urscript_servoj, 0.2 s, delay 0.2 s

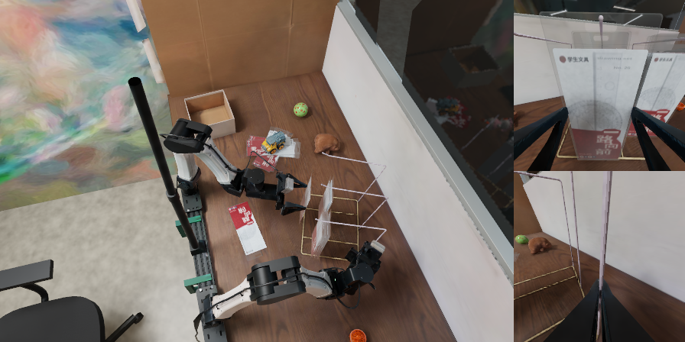R joints -4 126 72 42 -41 -7, 568 -175 149, 78 61 -16, 62 -79 -1, 3. L joints -37 93 32 57 -14 -2, 384 24 204, 93 -36 -6, -36 -93 0, 82. Camera 101 -458 1240, 13 51 -85, 97 -24 0
servoj([-0.0655, 2.2057, 1.2533, 0.7354, -0.7233, -0.1217]) # right
rq_move(247) # right
servoj([-0.6410, 1.6300, 0.5652, 0.9983, -0.2411, -0.0265]) # left
rq_move(24) # left

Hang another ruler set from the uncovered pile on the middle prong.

rq_move(255) # right
servoj([-0.6420, 1.6106, 0.5825, 0.9964, -0.2430, -0.0133]) # left
rq_move(54) # left
